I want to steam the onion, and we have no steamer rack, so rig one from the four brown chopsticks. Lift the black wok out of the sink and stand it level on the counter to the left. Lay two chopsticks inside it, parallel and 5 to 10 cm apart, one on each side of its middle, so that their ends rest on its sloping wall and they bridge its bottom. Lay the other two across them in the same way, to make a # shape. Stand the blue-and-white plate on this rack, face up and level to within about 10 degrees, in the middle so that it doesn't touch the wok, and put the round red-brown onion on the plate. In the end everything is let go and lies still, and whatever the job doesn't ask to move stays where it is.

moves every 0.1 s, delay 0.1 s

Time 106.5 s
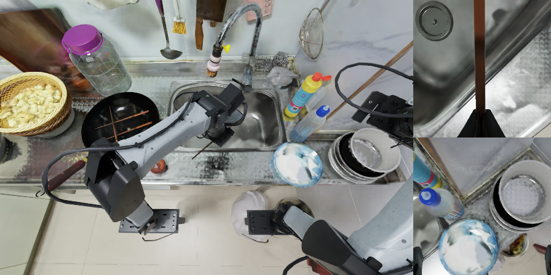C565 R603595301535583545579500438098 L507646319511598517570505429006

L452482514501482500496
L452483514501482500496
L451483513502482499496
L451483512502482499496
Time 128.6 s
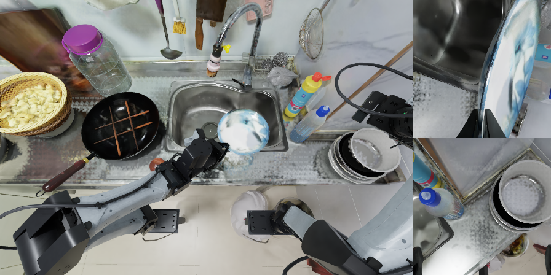C565 R603595301535583545579500438098 L514646311565548558536412533006

L451512507497488504495
L451512506497487504495
L452512504496488504495
L453511502496488504495
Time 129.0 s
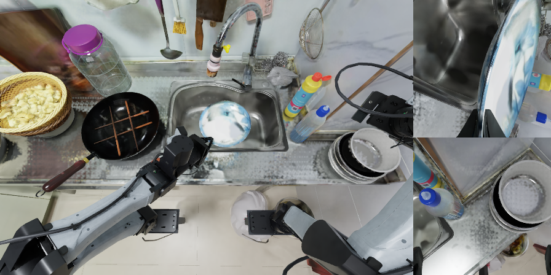C565 R603595301535583545579500438098 L499642315556547568530412537006

L453511501496487503495
L455511500497488503495
L455512499496487503495
L455513498495487503495
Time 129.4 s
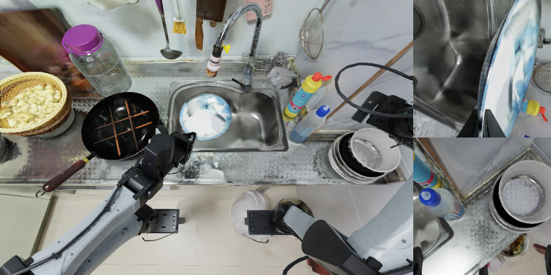C565 R603595301535583545579500438098 L484637318545546577522411540006

L458513498495487503495
L458512499496486503495
L458512499496486502495
L461512499495487502495
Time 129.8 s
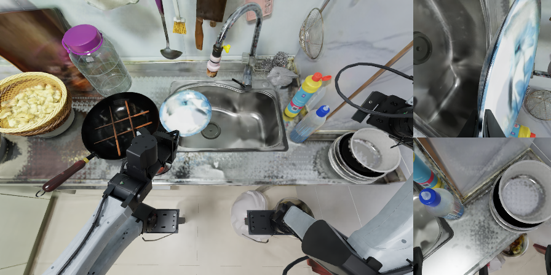C565 R603595301535583545579500438098 L470635319531545584515411543006

L461513500495486502495
L461512500495486502495
L466510500496488501495
L464510501497487501495
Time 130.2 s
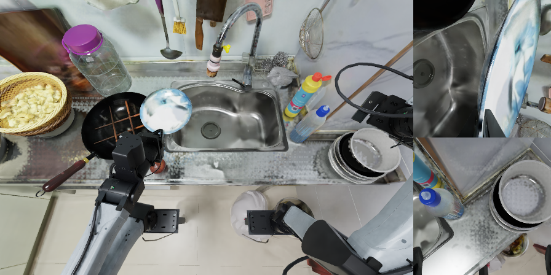C565 R603595301535583545579500438098 L456635320515546588507411545006

L462510502497486501495
L466511501496488501495
L465513502496487501495
L463514503497487501495
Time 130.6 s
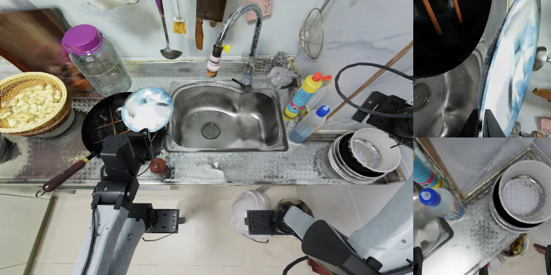C565 R603595301535583545579500438098 L444634321499545589499411545006

L465515503497488501495
L464521502495488500495
L465527502494488500495
L465529502494488500495
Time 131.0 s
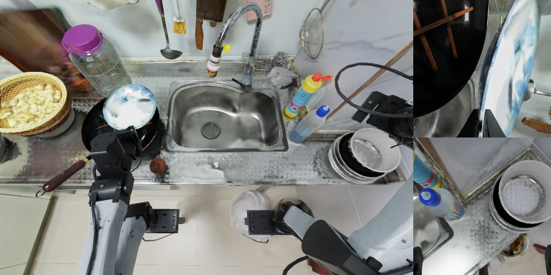C565 R603595301535583545579500438098 L431633323484542589492409541006

L476531499493492500495
L481537497492494499495
L484538496492495499495
L484537496492495499495
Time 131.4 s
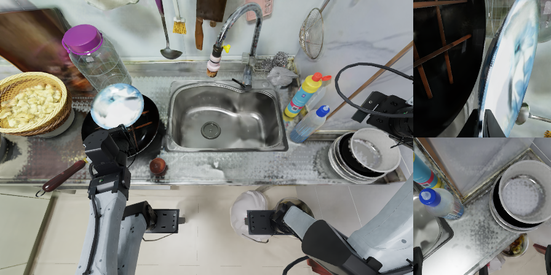C565 R603595301535583545579500438098 L422634325474540588488408538006

L487536496491496498495
L489534496492497498495
L491533495492498498495
L493532495493498499495
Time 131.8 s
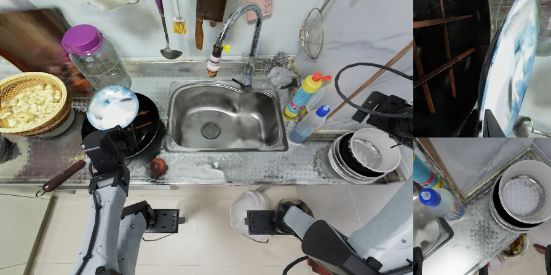C565 R603595301535583545579500438098 L418637326470541586486409538006

L495532495492499498495
L495532494492499498495
L494531494492498498495
L497528494493499498495
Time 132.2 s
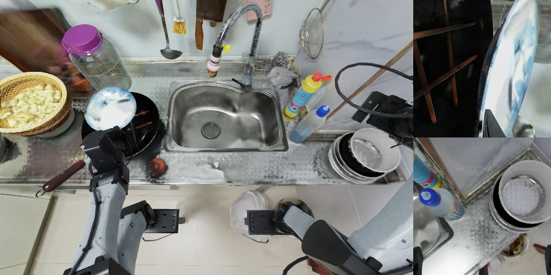C565 R603595301535583545579500438098 L415639326468541585484409538006

L500528493493500498495
L500526493493500498495
L500526493493500498495
L500525493493500498495
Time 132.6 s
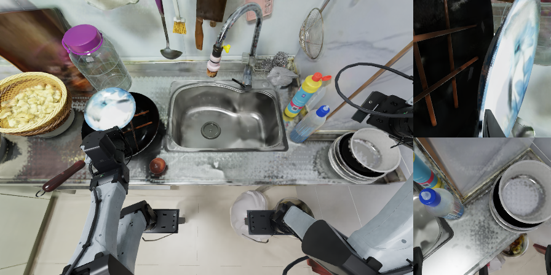C565 R603595301535583545579500438098 L415640327467541585484409538006

L500526493493500498495
L501522494494501499495
L502513497496501500495
L502504500
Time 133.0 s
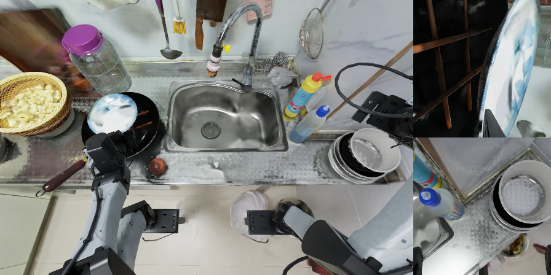C565 R603595301535583545579500438098 L414646325467546582483411543006

hold
hold
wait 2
L500507500498501498495
L499515499495500497495
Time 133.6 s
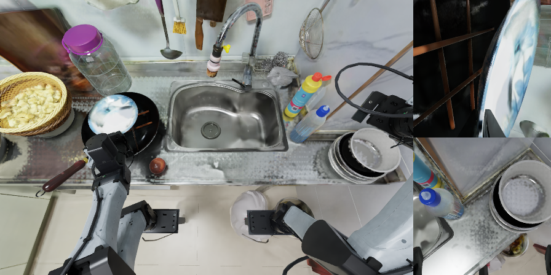C565 R603595301535583545579500438098 L414646325467547582483412544006

L499520499494501497495
L498518498494500497495
L498515498495500498495
L498509498497499499495
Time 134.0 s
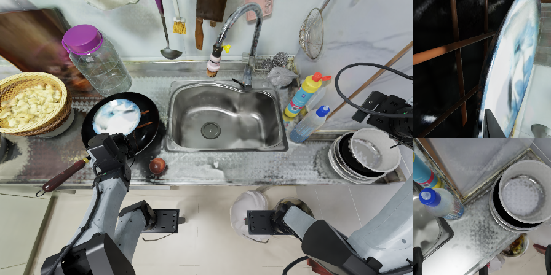C565 R603595301535583545579500438098 L414652325469553579481415550006

L498508498497499499495
L497508498
L498508498498499499495
L498509498497499498495
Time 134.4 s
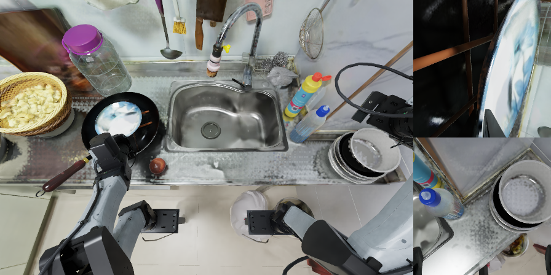C565 R603595301535583545579500438098 L415655325470555578481417552006

L498510498497499498495
L498510498497499498495
L498506498
L497503498
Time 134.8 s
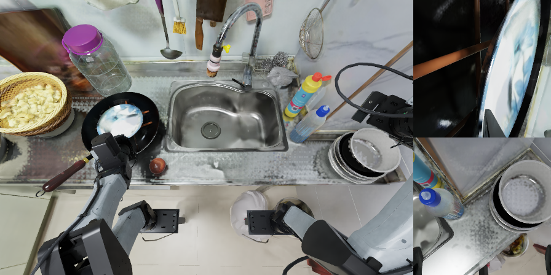C565 R603595301535583545579500438098 L415657325471558576480418554006

L498502498
L498502498
L498502498
L498502498
L498502498
L499502498
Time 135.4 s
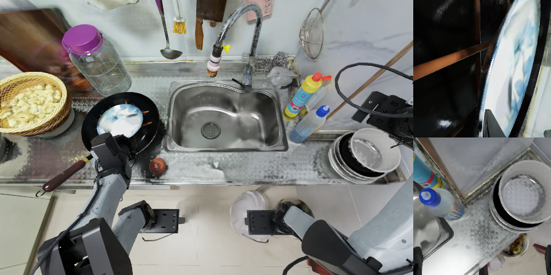C565 R603595301535583545579500438098 L414657325471558576480418554006

L499502499
hold
hold
hold
L500501499500500500521
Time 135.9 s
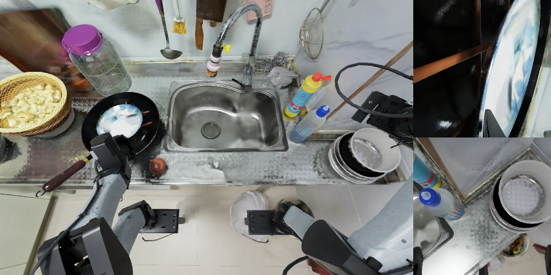C565 R603595301535583545579500438098 L414657325471558576479419554006

L500501499500500500521
L500502499499500500515
L501502499
L501502499
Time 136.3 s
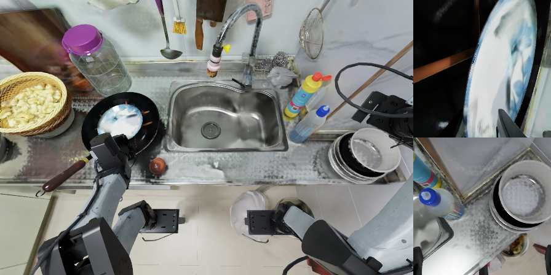C565 R603595301535583545579500438098 L414657325471558576479418554026

L501502499
L501503499497500499500
L501505498495500498500
L501504499494500498500
L499500503495500498500
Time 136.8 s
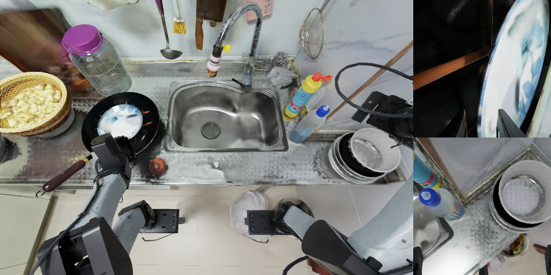C565 R603595301535583545579500438098 L415660323472562573478421558026

L498498504496500498500
L498498504496500498500
L499499503495500498500
L499499503495500498500
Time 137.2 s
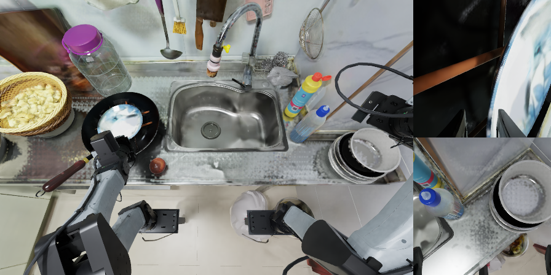C565 R603595301535583545579500438098 L415661323474568569475426563026

L498498504
L499497503
L499497503
L499497503
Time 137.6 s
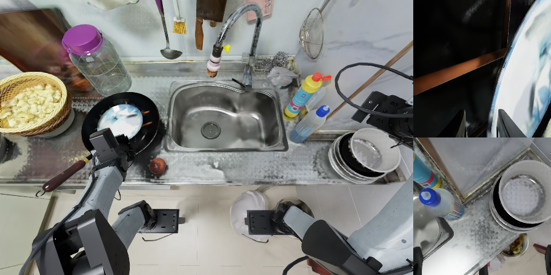C565 R603595301535583545579500438098 L415662323475570566475429565026

L499497503
L499497502
L499498502
hold
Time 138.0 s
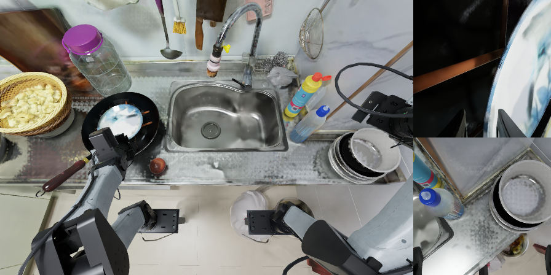C565 R603595301535583545579500438098 L414661324475570566474429566026

hold
hold
hold
L503494493
L507489485
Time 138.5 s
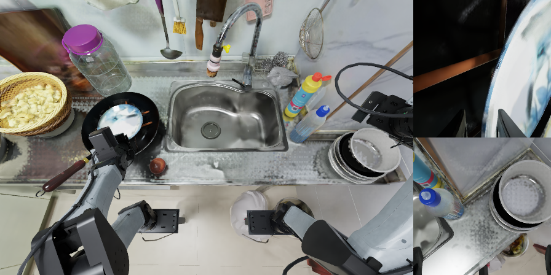C565 R603595301535583545579500438098 L414661323475571566474430566026

L508476482
L508469482503500502500
L508462485502501502500
L508457488502502502500
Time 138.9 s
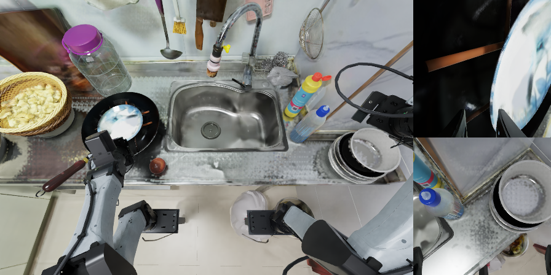C565 R603595301535583545579500438098 L417655316475573564474431568026

L508466492500507503500
L508478495498511503500
L510490496495516503500
L511493497494518503500
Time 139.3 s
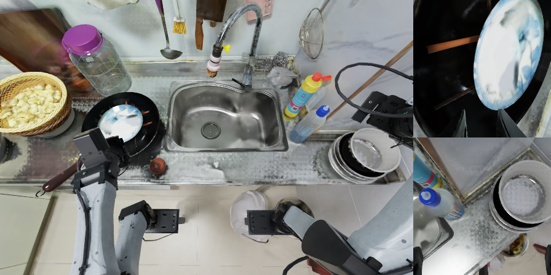C565 R603595301535583545579500438098 L419646312477574563479433571026

L512494497494520504500
L512495497494521504500
L512496497494521505500
L513497497494522505500
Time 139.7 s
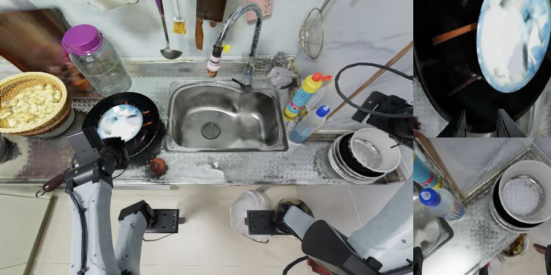C565 R603595301535583545579500438098 L422644310485579560494439579026

L513497497494523506500
L513498496494523506500
L513499496494524507500
L514500496495525507500
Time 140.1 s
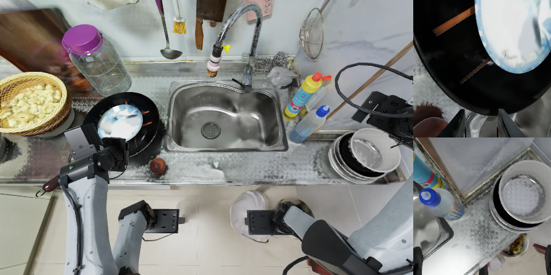C565 R603595301535583545579500438098 L426644308493584554514447583026

L515501496495526508500
L515501495495527509500
L516502495496527510500
L516503495496528510500
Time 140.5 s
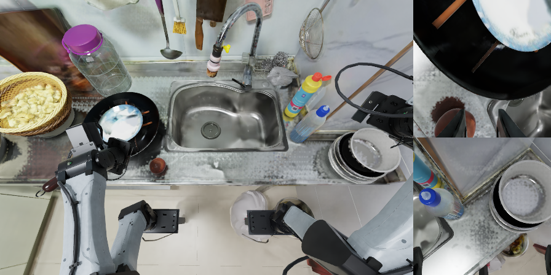C565 R603595301535583545579500438098 L429645306499588548537456582026

L515504494497528511500
L515504494497527511500
L514504494498527512500
L514505492498527512500
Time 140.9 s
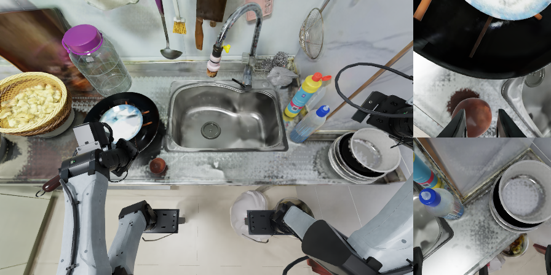C565 R603595301535583545579500438098 L434646304503590544561463570026

L512507491499526513500
L512510489498526513500
L513513488498526513500
L513516486497526513500
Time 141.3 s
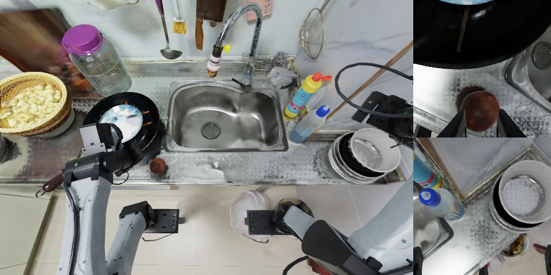C565 R603595301535583545579500438098 L438645303503589545581472551026

L513516486498525513500
L512516486499525513500
L512517486500525513500
L512517487500525513500
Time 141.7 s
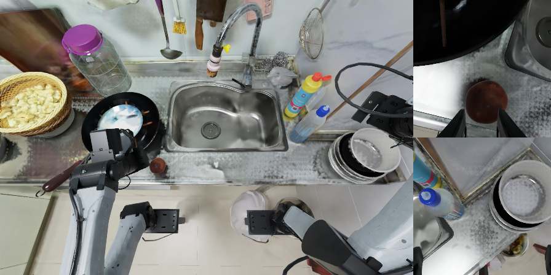C565 R603595301535583545579500438098 L442647300503589546594483528026

L512517488500524513500
L510516490501522512500
L506515492500516508500
L505515494500511506500
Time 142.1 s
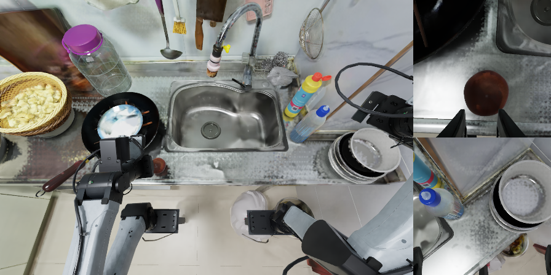C565 R603595301535583545579500438098 L446649297503588548600494505026

L506515495500508504500
L507516495500507503500
L506516495500505503500
L506516495500505503500
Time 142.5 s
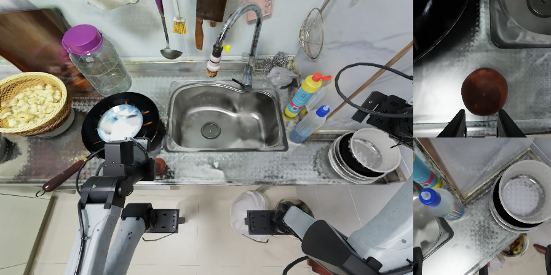C565 R603595301535583545579500438098 L447651296503587549600498496026

L505515495499504502500
L503512496
L502510497
L501510497
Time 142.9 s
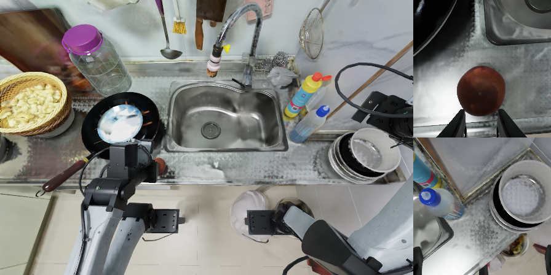C565 R603595301535583545579500438098 L448653296503587550600500492026

L501510497
L501510497
L501507497
L501504498
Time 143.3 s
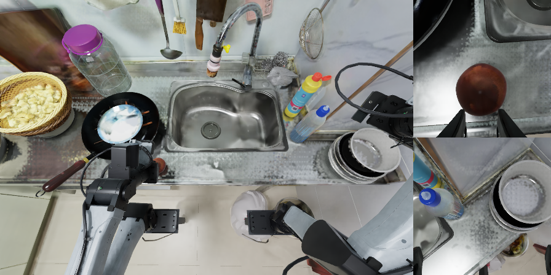C565 R603595301535583545579500438098 L448655295503587549600501492026

L501502499
hold
hold
hold
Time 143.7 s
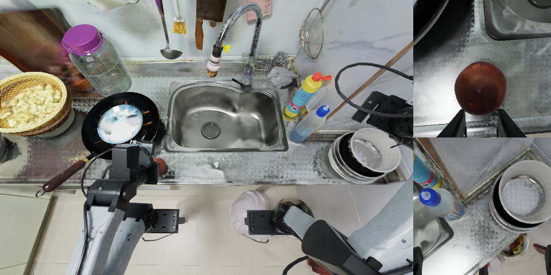C565 R603595301535583545579500438098 L449655295504587549600501492026

L500500500500500500540
L500500500500500500540
L500500500500500500540
L501500500500500500525
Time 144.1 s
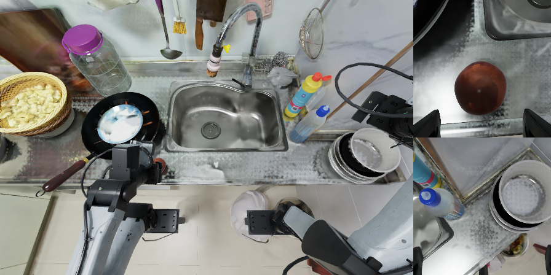C565 R603595301535583545579500438098 L449655295504587549600501492071

L501500500500500500513
hold
hold
hold
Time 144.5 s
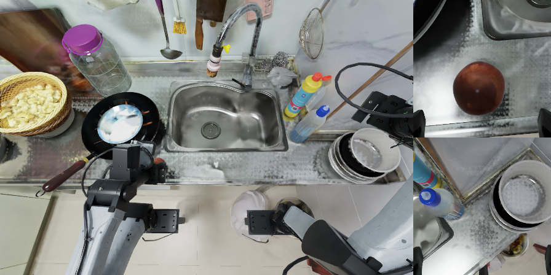C565 R603595301535583545579500438098 L449655295504587549600501491089

hold
L499511505
L499523509
L499522504
L499523501496500500500
L499519505
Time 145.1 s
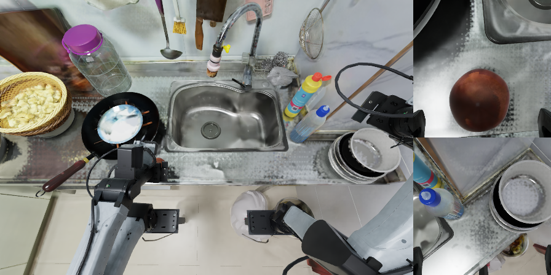C565 R603595301535583545579500438098 L449661298504586550600501491089

L499521504
L500517501
L500514501
L499512502
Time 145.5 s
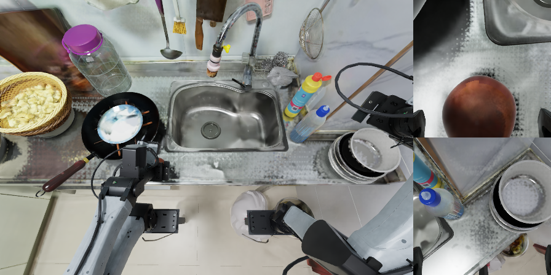C565 R603595301535583545579500438098 L449666300504587550600501491089

L499512501
L499511500
L499511500
L500511501
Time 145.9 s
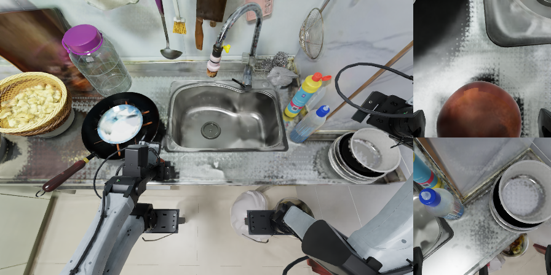C565 R603595301535583545579500438098 L449669301504587550600501491089

L499510500
L499507499
L499504499
L499502499
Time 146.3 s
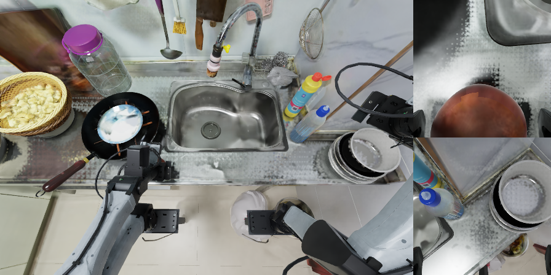C565 R603595301535583545579500438098 L449672301504587550600501491089

L499502499
hold
hold
hold
hold
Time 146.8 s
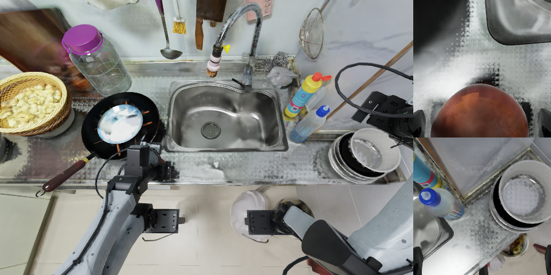C565 R603595301535583545579500438098 L449672301503587549600501491089

hold
hold
hold
L501500500500500500495
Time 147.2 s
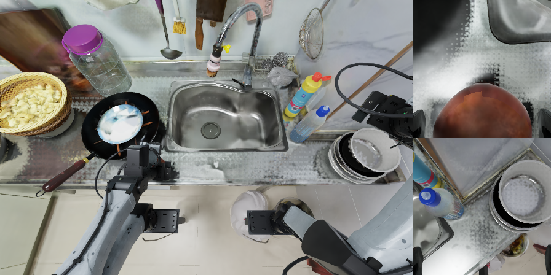C565 R603595301535583545579500438098 L449672301503587549600501491089

L501500500500500499495
L501500500500500499490
L501500500500500500490
L500500500500500500490
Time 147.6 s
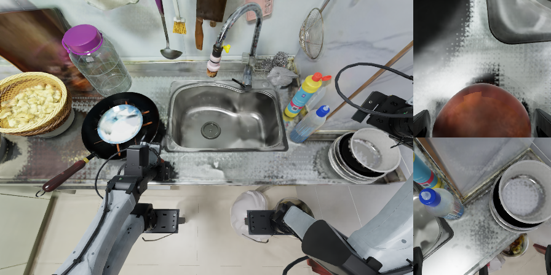C565 R603595301535583545579500438098 L449672301503587549600501491079

L500500500500499500490
L500500500500499500490
L500500500500499500490
L500500500500500500490
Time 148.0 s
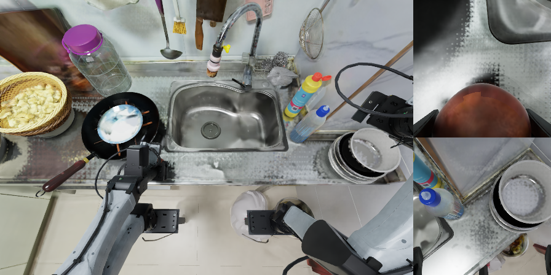C565 R603595301535583545579500438098 L449672301504587549600501491065

L500500500500500500490
L501500500500500500495
L500500500500500500495
L500500500500499500495
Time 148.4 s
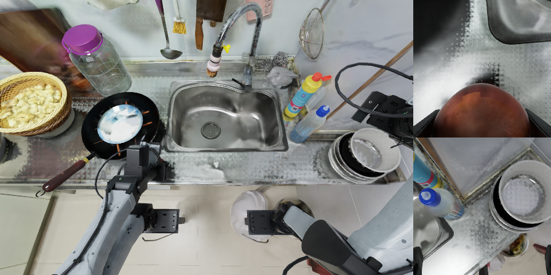C565 R603595301535583545579500438098 L449672301504587549600501491063

L500500500500500500505
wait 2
L500491500
L500482500
L499464501500498500500
